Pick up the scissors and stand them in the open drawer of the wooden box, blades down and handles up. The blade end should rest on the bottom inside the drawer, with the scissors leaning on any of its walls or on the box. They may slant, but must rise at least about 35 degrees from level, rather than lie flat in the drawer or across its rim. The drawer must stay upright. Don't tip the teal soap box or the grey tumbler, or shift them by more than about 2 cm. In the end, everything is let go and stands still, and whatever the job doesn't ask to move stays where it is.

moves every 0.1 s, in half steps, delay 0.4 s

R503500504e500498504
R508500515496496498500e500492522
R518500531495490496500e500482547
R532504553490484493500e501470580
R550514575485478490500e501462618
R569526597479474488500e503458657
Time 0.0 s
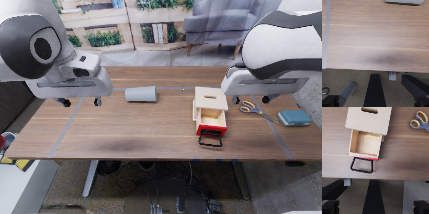C547 R565584335501600502600499502079e566500219 L439584333500600501600500503079e440501217

R584540616474470485500e505460689
R600558630470466483500e507470716
R613576639464464483500e509488735
R625596642462462482500e512508748
R636614641459460480500e516532754
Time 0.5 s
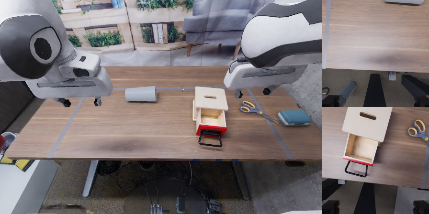C547 R570584343505600499599495513079e566497230 L439584333500600501600500503078e440501217

R642628635457458479500e519556751
R647640624454458480500e522580741
R645648609454458480500e523600724
R643650595453460482500e524616704
R635648578455462483500e523624682
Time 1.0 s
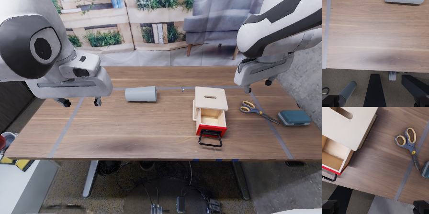C547 R590596364518597484593489536079e568496264 L439584333500600501600500503078e440501217

R624640564457464484500e524628658
R611626551460468485500e522622630
R594608541464472487500e520612605
R576584532469478490500e515594580
R555556524477484491500e512570554
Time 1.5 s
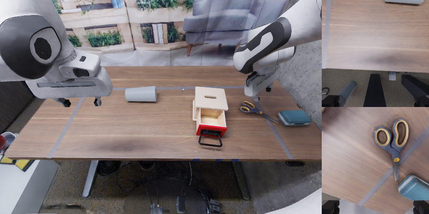C547 R615622380534588467580492560079e572510299 L439584333500600501600500503078e440501217

R536530517485490495500e506544534
R522510510491494496500
R515500505493496497500
R513498502493496497500
R513500502493496497500
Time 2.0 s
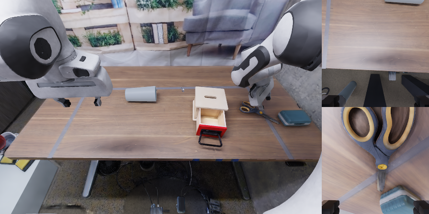C547 R628639385544580459570498571079e575526315 L439584333500600501600500503078e440501217

R512502499493496497500
R509504500495498497500
R506506501
R504504502
hold
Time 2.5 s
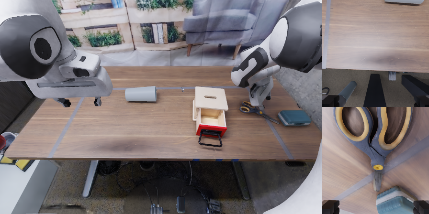C547 R629640386545579458569499573079e575528316 L439584333500600501600500503078e440501217

hold
hold
hold
hold
hold
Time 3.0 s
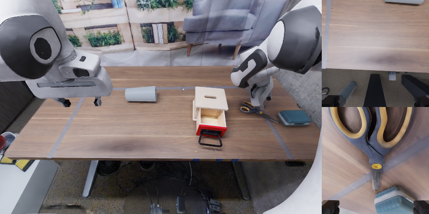C547 R630640386546577457568500573079e575529317 L439584333500600501600500503078e440501217

R501526498500502500478
R502548496500502500478
R504552497502502501492
R504558502502504501510
R504556506504504500500
R505552509506504501500
R505548509509506500500
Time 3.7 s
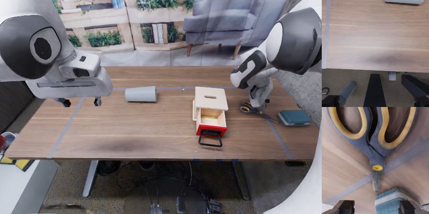C547 R630643386546577456568501573051e575530318 L439584333500600501600500503078e440501217

R505536509509506500500
R503530508508506502500
R502528510508506502500
R500528509508506502500
R500530509510506503500
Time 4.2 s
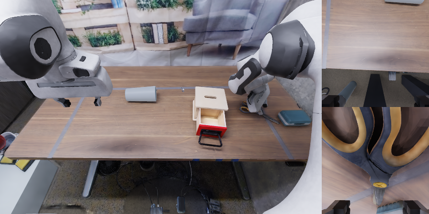C547 R631651385547576454568503573056e575535321 L439584333500600501600500503078e440501217

R499532506510506503500
R499530506510506503500
R499524506508506502500
R498518508508506502500
R498512508508506502500
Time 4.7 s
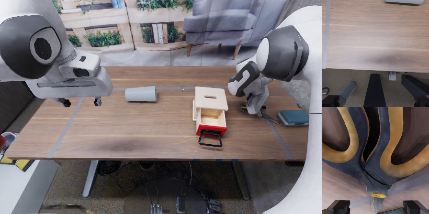C547 R631654385547575454568502573056e576538322 L439584333500600501600500503078e440501217

R497510507510506503500
R497510505508506502500
R497510505508506502500
R496510503507504503500
R496510503505504503500
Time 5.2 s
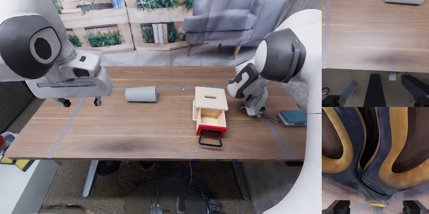C547 R632656385547575454568502573056e576539323 L439584333500600501600500503078e440501217

R496506500
R494504499
R494500499
hold
hold
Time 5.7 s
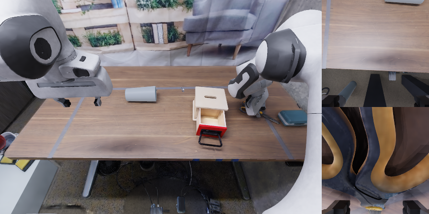C547 R632657386546577456569500572056e576539323 L439584333500600501600500503078e440501217

hold
hold
hold
hold
hold
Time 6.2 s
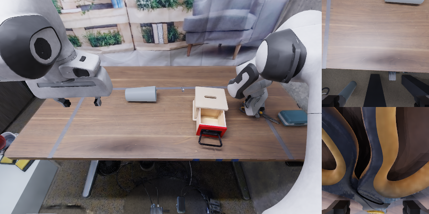C547 R631657386545578456570500572056e576539323 L439584333500600501600500503078e440501217

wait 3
R501498498500500500460
R501498498500500500460
R501498498500500500460
R501498498500500500477
R501498498500500500477
R501498498500500500477
hold
hold
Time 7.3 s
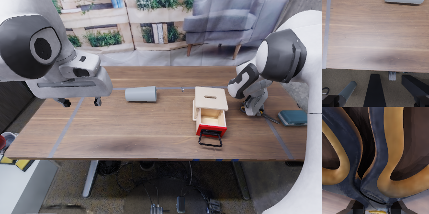C547 R631657386545578456570500572024e577539323 L439584333500600501600500503078e440501217

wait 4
R496488500
R491478500
R482464500501500503490
R476452499
R464438496502504505490
R456430490504508506490
R445420485505512509490
R436412480507516512490
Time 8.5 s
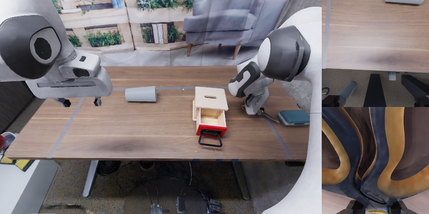C547 R631655386545578457570499571024e576537322 L439584333500600501600500503078e440501217

R424406477513520515490
R415404473516526517490
R408404469522530519490
R404406465525532521490
R402412464528534520490
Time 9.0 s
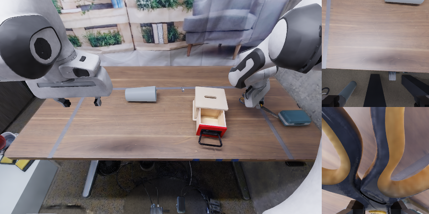C547 R623642386538583459574499567024e575527316 L439584333500600501600500503078e440501217

R402418464533536520490
R401428466535536519490
R401434466536538517490
R403444467537536516490
R405450468538536514490
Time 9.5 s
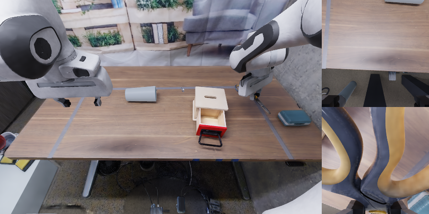C547 R607625384519593468585500552024e573512302 L439584333500600501600500503078e440501217

R429466473527526509490
R429472473528528507490
R424474474531530508490
R440482482525524508490
R431482478526524506490
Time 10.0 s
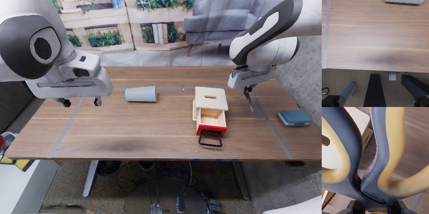C547 R590614380504599488595500531024e570501285 L439584333500600501600500503078e440501217

R425480480531528504490
R413480478538534505490
R409482476538534505490
R431484478527526504490
R443488479524520501490
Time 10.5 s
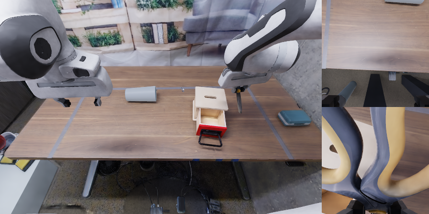C547 R578609377500600506599499516024e567497273 L439584333500600501600500503078e440501217

R455490487521518499490
R460494492519516498490
R465496494514512498490
R471500495512510497490
R479502499511510496490
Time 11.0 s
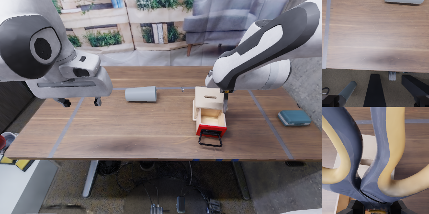C547 R565607373500597526600501497024e565495264 L439584333500600501600500503078e440501217

R482502500511508496490
R484504501511508496490
R484504501508506497490
R484504501508506497490
R488502503505504498490
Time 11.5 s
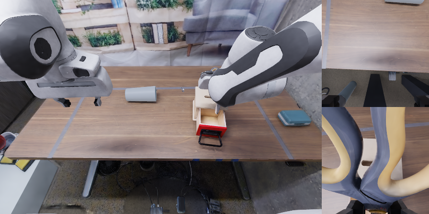C547 R558607371503594534599501489024e564494262 L439584333500600501600500503078e440501217

R493500505505504498490
R497498507
R499498506
R501498507
R499498506
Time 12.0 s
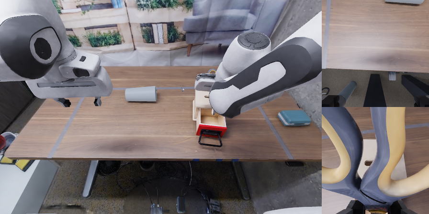C547 R555608370505592538599501485024e563494262 L439584333500600501600500503078e440501217

R499500506
R499500506
R499500506
R499500506
R499500506
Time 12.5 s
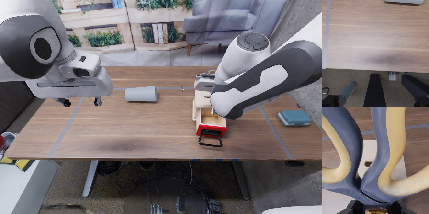C547 R555608371506592539599500484024e563494262 L439584333500600501600500503078e440501217

R499500506
R500502504
hold
R499504502
R499504502
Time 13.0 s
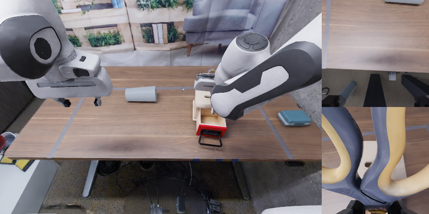C547 R555607371506592540599500484024e563494262 L439584333500600501600500503078e440501217

hold
hold
hold
hold
hold
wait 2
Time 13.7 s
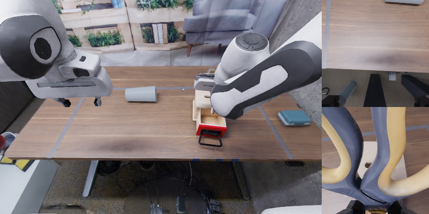C547 R555608371506592540599500484024e563494262 L439584333500600501600500503078e440501217

R499528497
R500558496498500499490
R499584493
R498596495
R496586498497500505490
R495574502497500507490
R497558507499500506490
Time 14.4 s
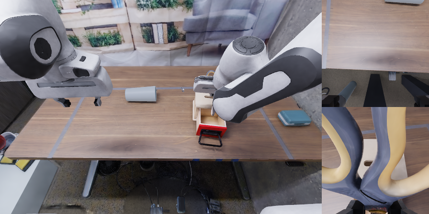C547 R555611371508592539599498484024e564495265 L439584333500600501600500503078e440501217

R497546507
R497538505
R495526506
R493520505
R491518505
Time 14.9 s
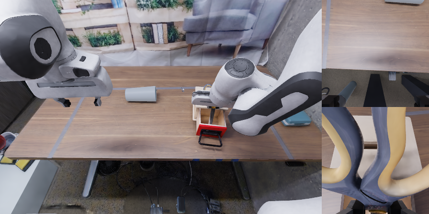C547 R555626368507592538599498485024e568498279 L439584333500600501600500503078e440501217

R493518501
R493518501
R495518502
R495514502
R494510504
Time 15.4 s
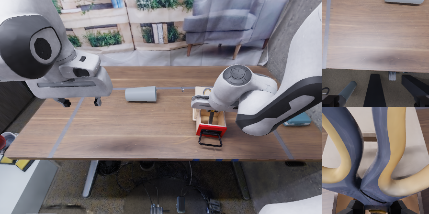C547 R555631368507592538599499484024e569501284 L439584333500600501600500503078e440501217

R494504504
R494500504
R496498503
R496498503
hold
